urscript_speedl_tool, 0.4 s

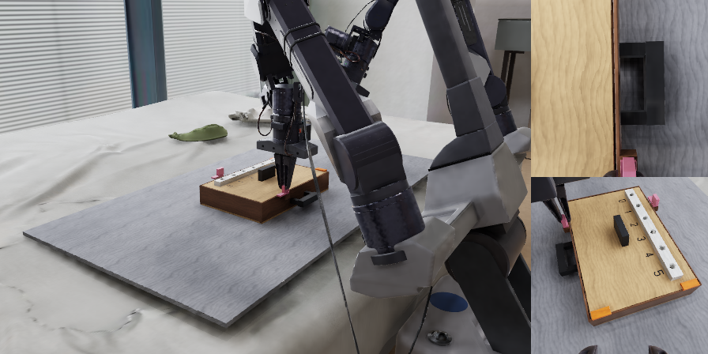R 159 257 1205, -41 87 -28, -56 1 83, 31. L 43 349 997, 0 100 0, 80 0 -60, 7. Camera 436, 0 32 95, 100 0 0

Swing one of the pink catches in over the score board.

speedl(in_tool([0.000, 0.000, 0.000, 0.00, 0.00, 0.00]), a=5) # right
rq_move(170) # right
speedl(in_tool([-0.003, -0.003, 0.003, 0.00, 0.00, 1.02]), a=5) # left
rq_move(255) # left
